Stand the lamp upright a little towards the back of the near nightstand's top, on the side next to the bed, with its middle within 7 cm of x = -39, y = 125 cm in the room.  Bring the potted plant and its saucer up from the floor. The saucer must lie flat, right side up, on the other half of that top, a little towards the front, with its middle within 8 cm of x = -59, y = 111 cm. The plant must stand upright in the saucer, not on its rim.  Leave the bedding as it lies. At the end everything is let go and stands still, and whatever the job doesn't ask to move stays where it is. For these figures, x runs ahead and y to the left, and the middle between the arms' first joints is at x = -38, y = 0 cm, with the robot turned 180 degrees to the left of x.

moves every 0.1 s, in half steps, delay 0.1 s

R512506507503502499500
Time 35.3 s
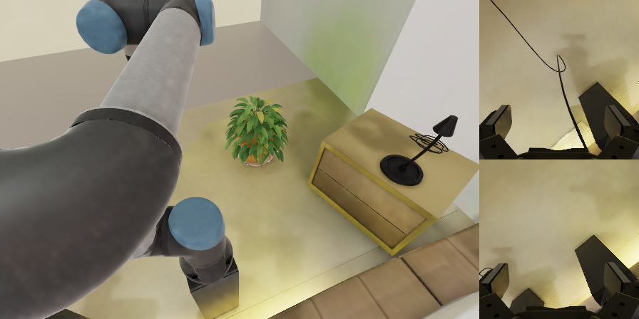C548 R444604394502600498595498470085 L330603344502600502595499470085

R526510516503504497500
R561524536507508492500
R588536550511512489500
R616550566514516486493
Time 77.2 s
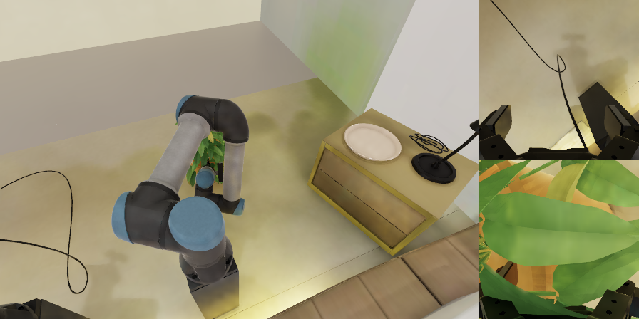C548 R458752462491567573509574433070 L330603344502600502595499470085

R500504506500500500491
R501500503500500500491
R500498504
R500498504
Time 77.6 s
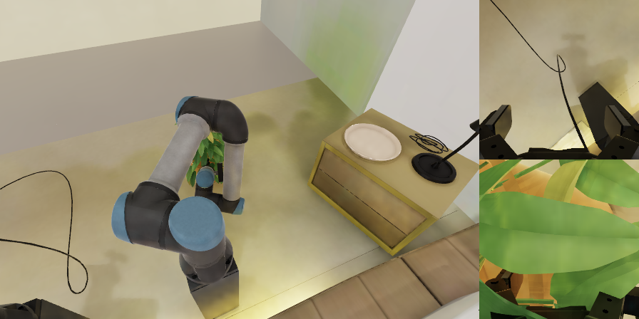C548 R457754463491568573509574433061 L330603344502600502595499470085

R500498504
R501496503
R501498503
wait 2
R502498501500500500481
R500498500500500500481
R500498500500500500461
R500500500500500500476
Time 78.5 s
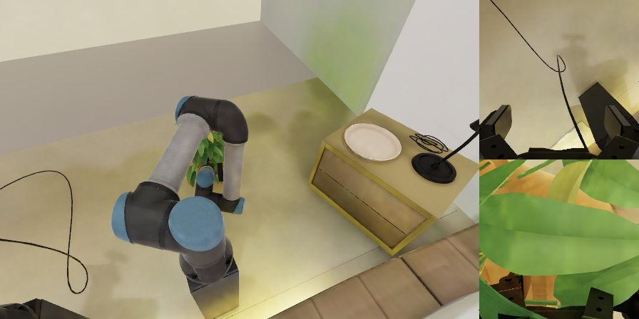C548 R457753464491568573509574433044 L330603344502600502595499470085

R500498500500500500460
R500496500502500501466
R501496503502500501467
R501496503503500499467
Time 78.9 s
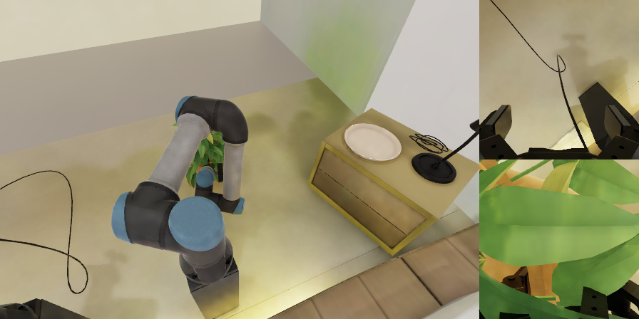C548 R457754463491568573508573433033 L330603344502600502595499470085

R501496503503500499467
R501496503
hold
R499490502
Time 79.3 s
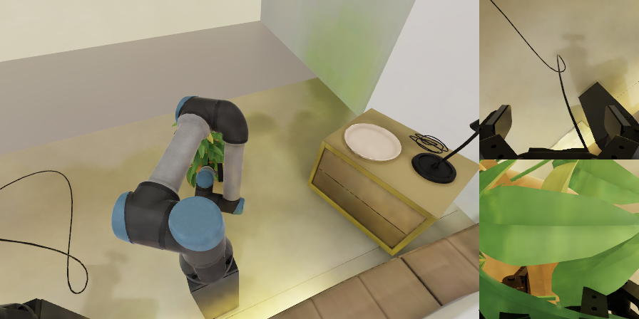C548 R457753463492567573509574433033 L330603344502600502595499470085

R499482502
R506460500498500499490
R513444501
R532426499500506500490
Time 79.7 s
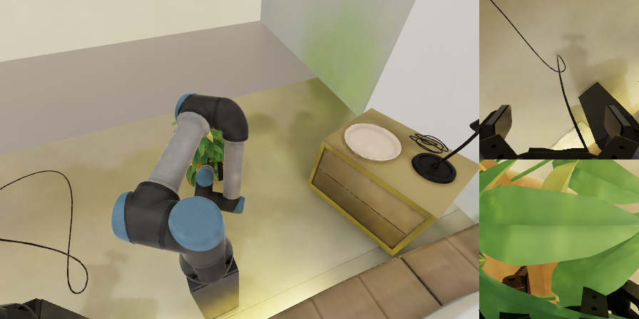C548 R458749463492568573509573433033 L330603344502600502595499470085

R548422499502508501490
R569412494500512500490
R578406493500512500490
R586400492500516500490
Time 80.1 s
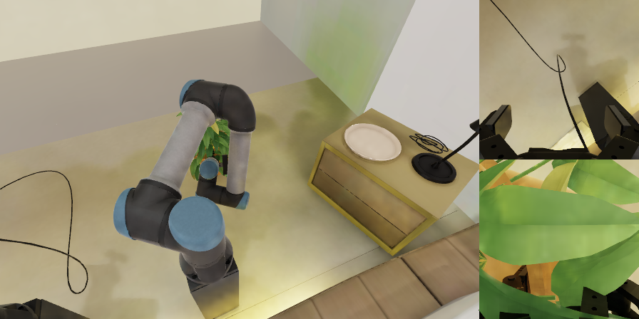C548 R467735462495568573505573432033 L330603344502600502595499470085

R586400492503514499490
R586398492503514499490
R586398492500514500490
R586398492500514500490
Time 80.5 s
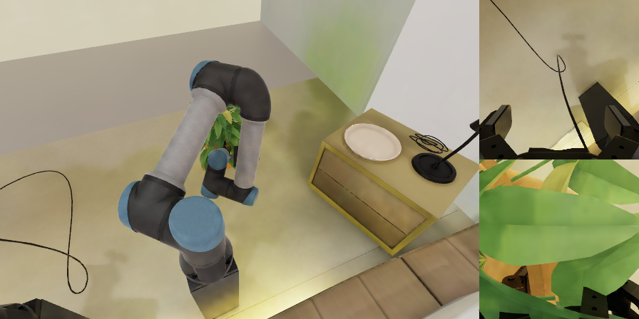C548 R481720460501568573500573432033 L330603344502600502595499470085

R587400490500514500490
R585400490503514499490
R585400490500514500490
R585400490500514500490
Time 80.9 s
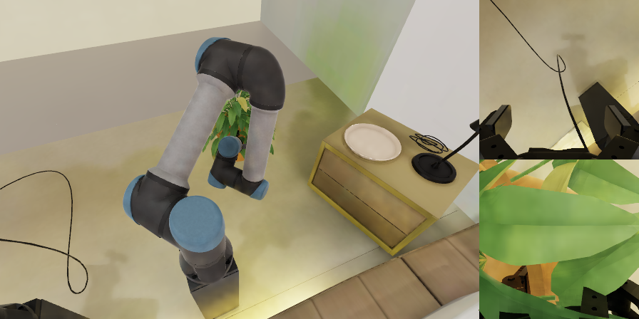C548 R498700458509568573492573432033 L330603344502600502595499470085

R585400490500514500490
R585400490503514499490
R585400490501514498490
R586400488500514500490
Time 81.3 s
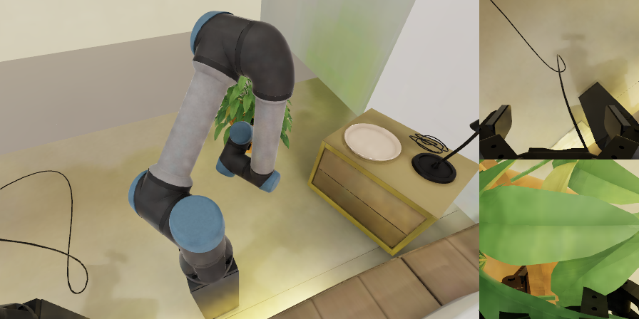C548 R514682456516568572486573433033 L330603344502600502595499470085

R588402488500514500490
R592406488502516501490
R597412487501516498490
R606420487501518498490
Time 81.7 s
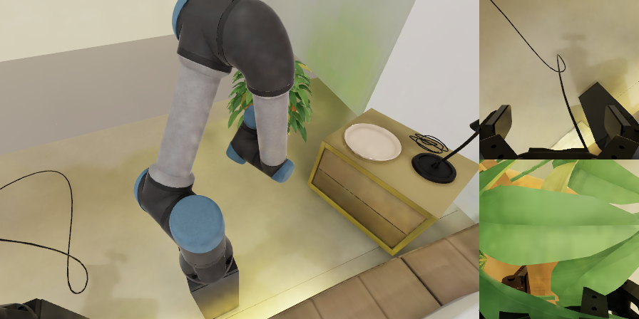C548 R530665454522568570479573435033 L330603344502600502595499470085

R610426486501518498490
R618438487503520499490
R621444486503520499490
R627456486501520498490
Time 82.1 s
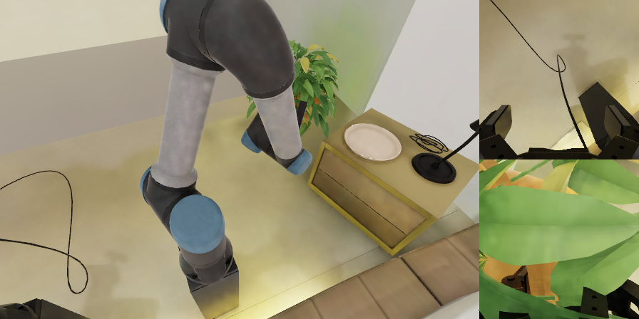C548 R550654451530568566472573438033 L330603344502600502595499470085

R628462484500520500490
R632476484500522500490
R632486484501522498490
R632496484501522498490
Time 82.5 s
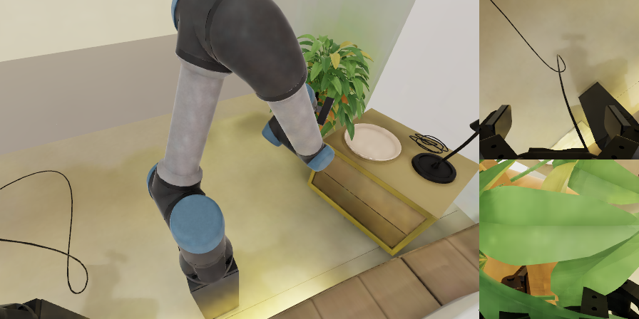C548 R570648448537568563465573441033 L330603344502600502595499470085

R630498483501522498490
R633500482500522500490
R633500482500522500490
R633500482500522500490
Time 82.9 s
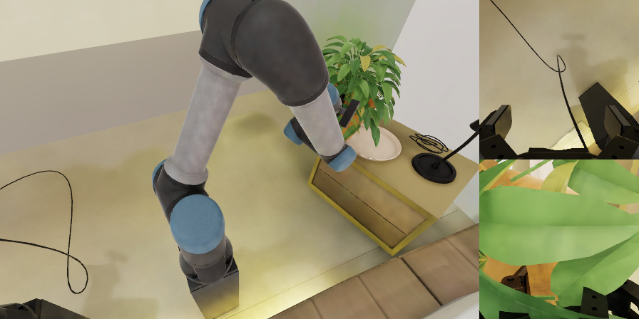C548 R597649445547568556457573447033 L330603344502600502595499470085

R633500482500522500490
R624500483501520498490
R615500484501520498490
R590504487501516498490
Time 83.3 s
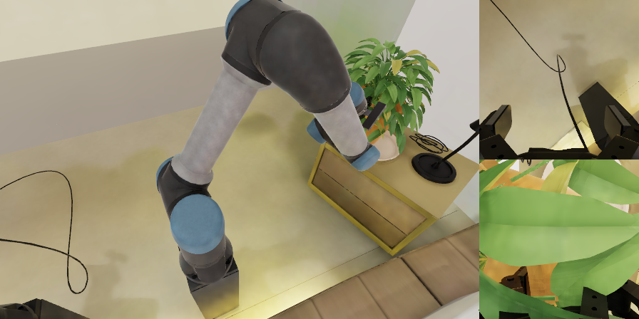C548 R620649442554568549450573453033 L330603344502600502595499470085

R574506490500512500490
R544516495500506500490
R527522497
R511532500
